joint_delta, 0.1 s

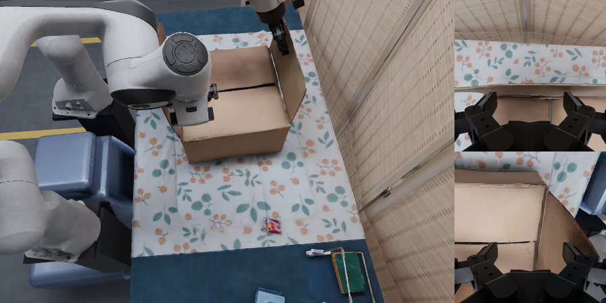R joints 20 -21 1 -142 28 121 46, 379 -17 309, -8 39 -92, -99 -11 4, 85. L joints 29 7 -38 -116 14 143 -66, 653 174 312, 37 2 -93, 7 -100 0, 85. Camera 440 -503 971, 4 45 -89, 100 -8 0

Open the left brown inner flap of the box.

R490453532460448518555500 L480570509572547457477500
